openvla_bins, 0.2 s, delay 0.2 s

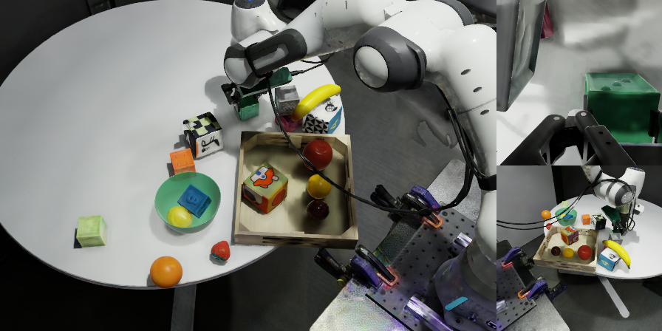R -5 -167 1419, -2 58 82, -92 31 -24, 48. Camera 1110, 0 -56 -83

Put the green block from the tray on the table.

128 128 128 125 125 131 25
